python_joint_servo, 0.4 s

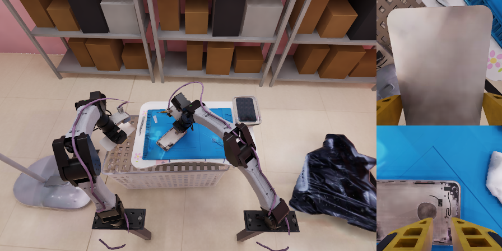R joints 40 145 128 -52 -5 -9, 428 73 40, 22 30 -93, 78 -63 -2, 17. L joints 11 102 81 -63 8 52, 344 359 109, 11 -12 -99, -66 -75 1, 78. Camera -153 7 956, 54 2 -84, 2 -100 -2
right.servo_j([0.704, 2.526, 2.237, -0.908, -0.082, -0.163])
right.gripper.move(0.017)
left.servo_j([0.200, 1.787, 1.407, -1.104, 0.136, 0.912])
left.gripper.move(0.078)

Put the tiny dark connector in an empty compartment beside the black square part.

right.servo_j([0.723, 2.563, 2.285, -0.900, -0.055, -0.122])
right.gripper.move(0.016)
left.gripper.move(0.075)
